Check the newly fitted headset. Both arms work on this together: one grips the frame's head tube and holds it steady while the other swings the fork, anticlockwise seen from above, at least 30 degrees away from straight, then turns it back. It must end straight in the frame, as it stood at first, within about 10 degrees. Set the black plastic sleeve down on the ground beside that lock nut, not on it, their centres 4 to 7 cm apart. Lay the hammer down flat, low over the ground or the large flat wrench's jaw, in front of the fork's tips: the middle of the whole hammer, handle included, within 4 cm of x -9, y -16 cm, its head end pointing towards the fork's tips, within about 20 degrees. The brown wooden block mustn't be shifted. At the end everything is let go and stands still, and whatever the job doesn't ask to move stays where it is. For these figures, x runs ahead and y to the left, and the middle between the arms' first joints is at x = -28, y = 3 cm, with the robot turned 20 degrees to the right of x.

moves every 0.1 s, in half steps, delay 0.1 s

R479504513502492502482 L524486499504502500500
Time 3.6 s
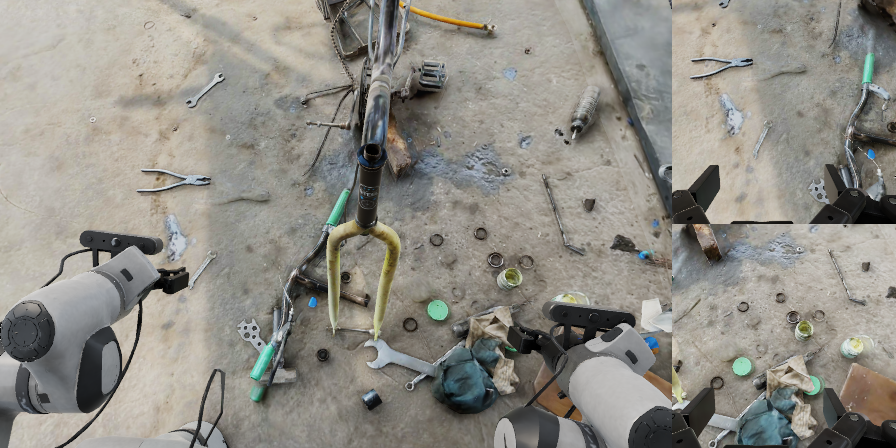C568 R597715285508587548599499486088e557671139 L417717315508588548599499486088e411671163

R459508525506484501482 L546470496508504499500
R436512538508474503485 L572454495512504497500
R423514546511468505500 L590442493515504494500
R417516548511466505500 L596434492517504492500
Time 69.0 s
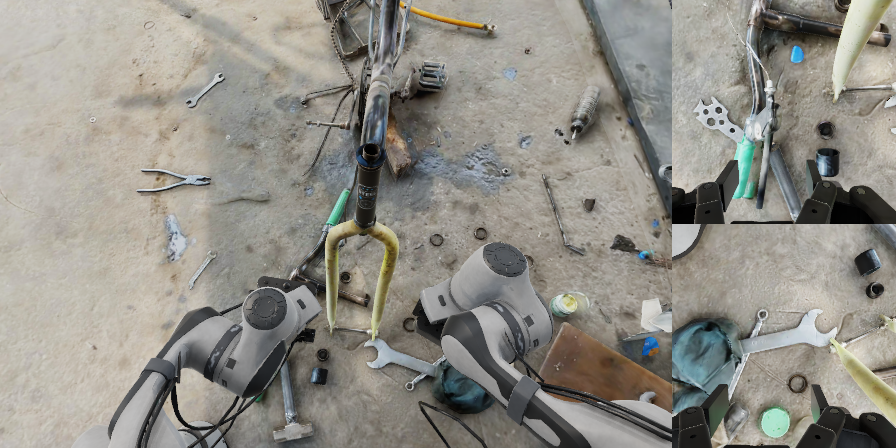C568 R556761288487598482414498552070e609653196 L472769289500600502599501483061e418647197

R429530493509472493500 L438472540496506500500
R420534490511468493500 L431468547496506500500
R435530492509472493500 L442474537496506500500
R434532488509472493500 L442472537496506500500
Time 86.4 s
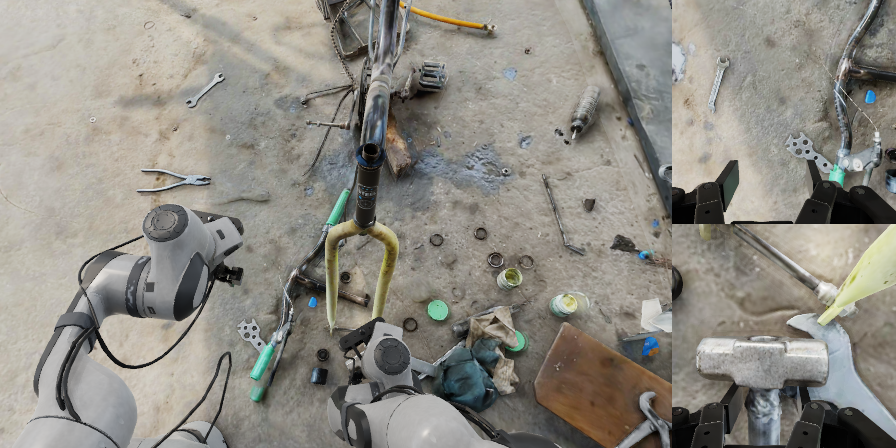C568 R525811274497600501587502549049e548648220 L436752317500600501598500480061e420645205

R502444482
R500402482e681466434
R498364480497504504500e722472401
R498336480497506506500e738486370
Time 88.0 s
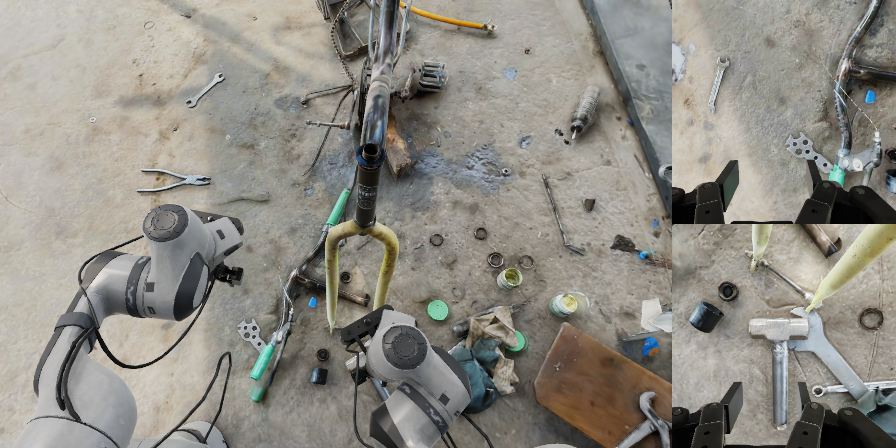C568 R526771272497600500588503548049e597648192 L436752317500600501598500480061e420645205

hold
R500498504
R498496504
R498496504
R498496502
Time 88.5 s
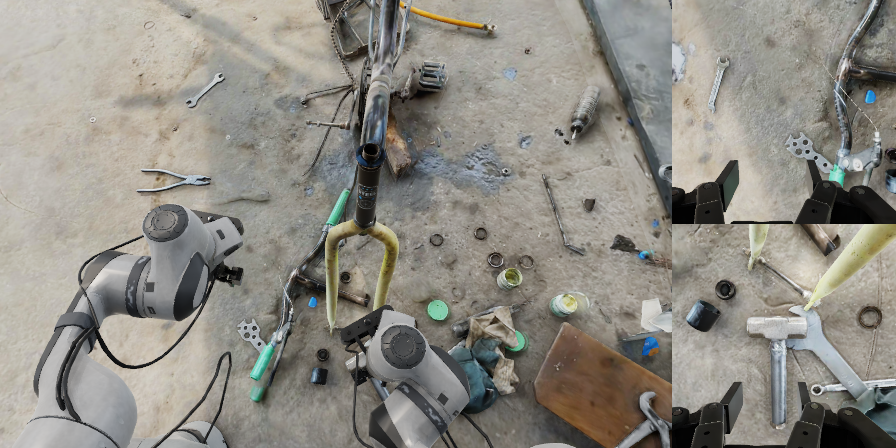C568 R526771272498600500588502548049e596648192 L436752317500600501598500480061e420645205

hold
hold
hold
hold
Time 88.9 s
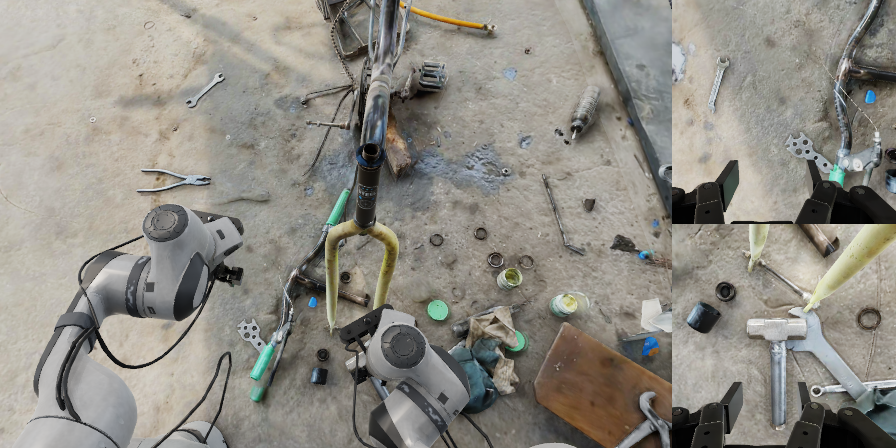C568 R526771272498600500588502548049e596648192 L436752317500600501598500480061e420645205

hold
hold
hold
hold
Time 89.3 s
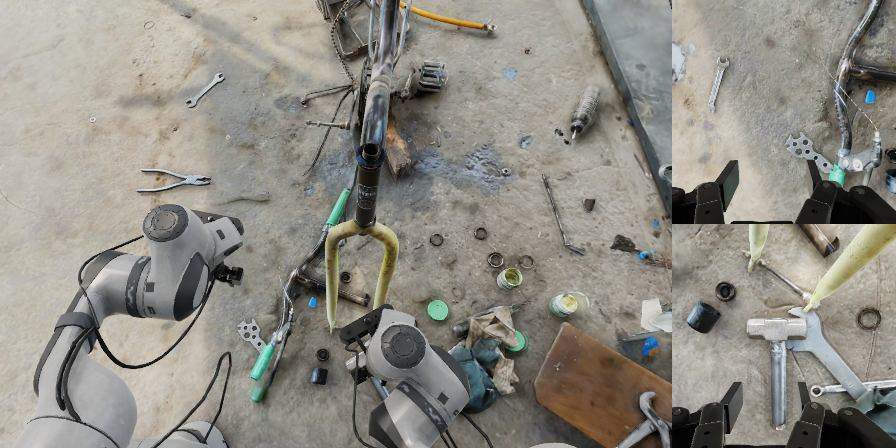C568 R526771272498600500588502548049e596648192 L436752317500600501598500480061e420645205

hold
hold
hold
hold
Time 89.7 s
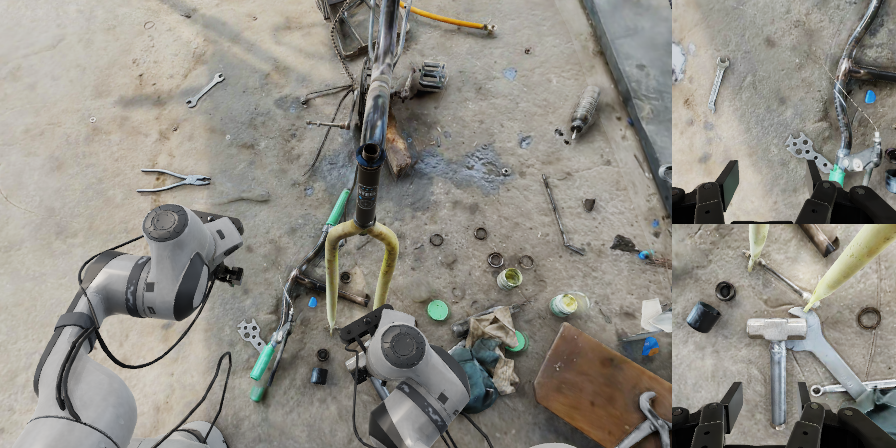C568 R526771272498600500588502548049e596648192 L436752317500600501598500480061e420645205

hold
hold
hold
hold
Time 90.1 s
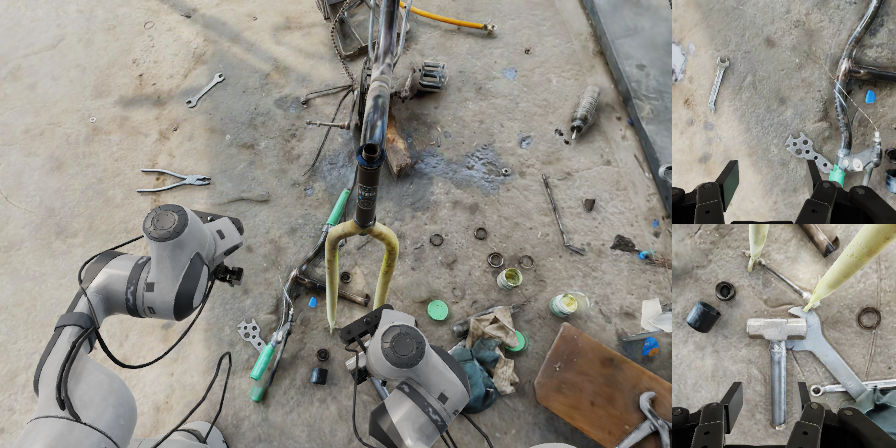C568 R526771272498600500588502548049e596648192 L436752317500600501598500480061e420645205

done
